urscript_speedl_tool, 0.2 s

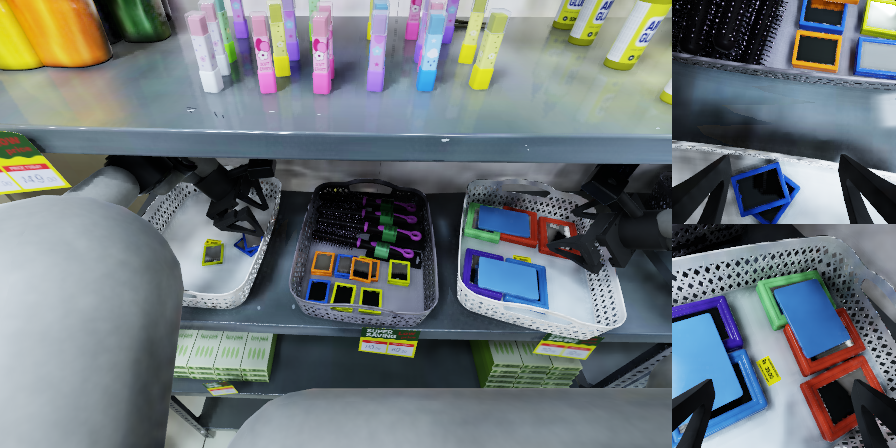R 399 418 394, -38 67 64, 69 -26 68, 86. L -147 449 454, 55 84 2, 3 1 -100, 68. Base. Camera 547, 0 72 70, 100 0 0

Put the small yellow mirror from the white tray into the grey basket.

speedl(in_tool([0.000, 0.000, 0.000, 0.00, 0.00, 0.00]), a=5) # right
rq_move(7) # right
speedl(in_tool([-0.267, -0.007, -0.079, 0.18, -0.03, -0.25]), a=5) # left
rq_move(49) # left
set_base([0.000, 0.000, 0.00])
